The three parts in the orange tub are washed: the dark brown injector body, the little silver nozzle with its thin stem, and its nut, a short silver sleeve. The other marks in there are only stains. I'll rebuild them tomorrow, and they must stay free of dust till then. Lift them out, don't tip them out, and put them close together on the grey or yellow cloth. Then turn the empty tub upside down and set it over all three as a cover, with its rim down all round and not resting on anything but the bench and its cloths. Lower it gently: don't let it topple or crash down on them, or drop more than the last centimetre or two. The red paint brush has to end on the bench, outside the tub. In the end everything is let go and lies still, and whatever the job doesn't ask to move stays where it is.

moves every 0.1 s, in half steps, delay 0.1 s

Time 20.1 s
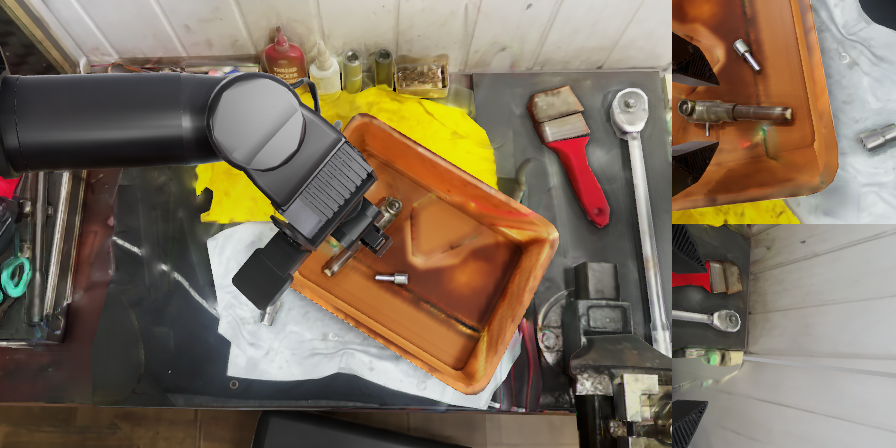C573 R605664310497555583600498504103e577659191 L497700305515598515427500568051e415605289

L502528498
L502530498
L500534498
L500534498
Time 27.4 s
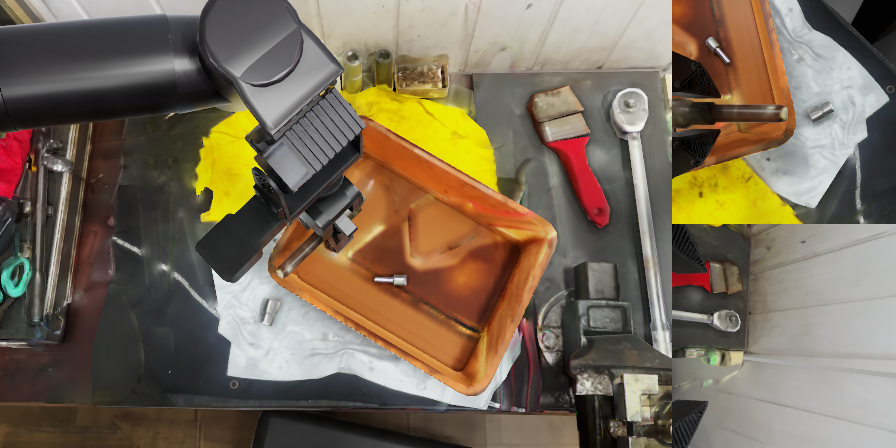C573 R605664310497555583600498504103e577659191 L485689300500600499429500571028e417596291

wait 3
L496502501500496498490e491502497
L489506498501486496490e472508488
L476512492501472494490e449514476
L459516483497462494490e429520463
L442516479497452496490e415520451
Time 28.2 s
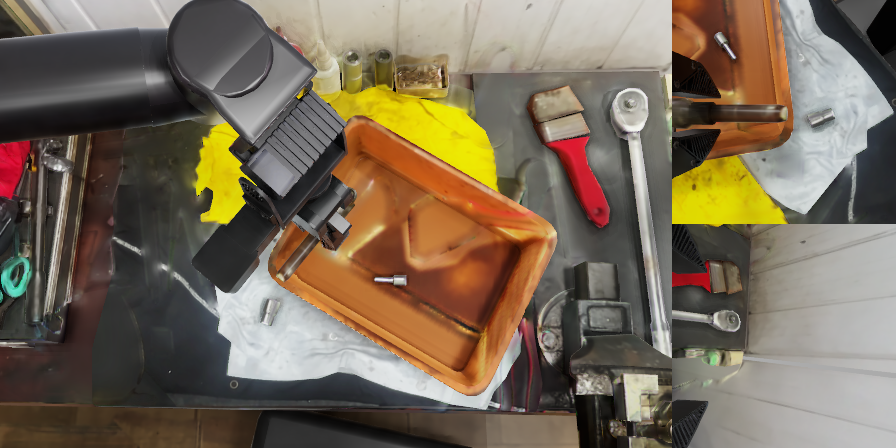C573 R605664310497555583600498504103e577659191 L484689301503600501423501563028e411597289

L431516477497444496490e407518438
L420512469496442499490e407514426
L413510466494444503490e412508423
L415506462495448505490e424500423
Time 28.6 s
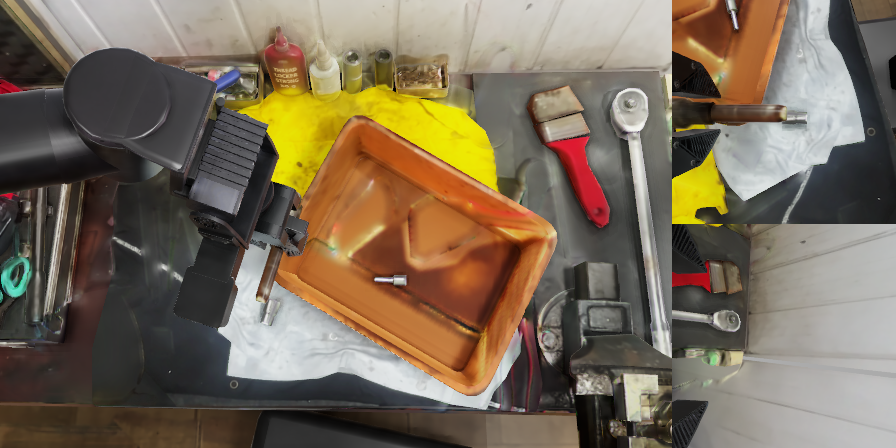C573 R605664310497555583600498504103e577659191 L471691298505600502404504529028e393600277

L423502462495454505490e438494429
L440500467497464505490e454494443
L462500478499478504490e474496464
L484502487498492502490e489498486
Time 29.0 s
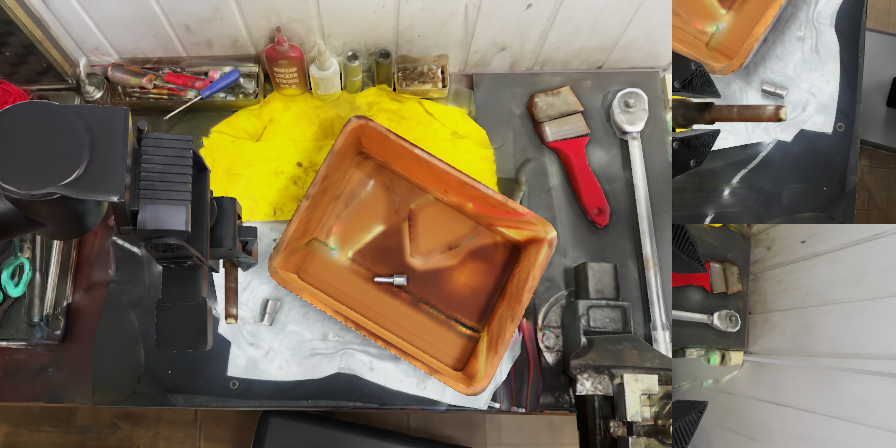C573 R605664310497555583600498504103e577659191 L456691291501600501400501495028e381599264

L497502494
L499504496
L500504498
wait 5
L500512500
L500524500
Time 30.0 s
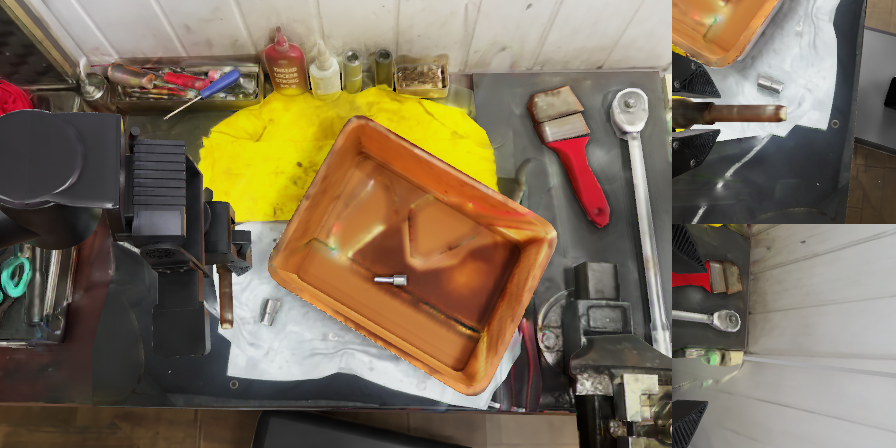C573 R605664310497555583600498504103e577659191 L454692290500600500400500493028e380599262

L499530496
L499532496
L499522496
L499520496
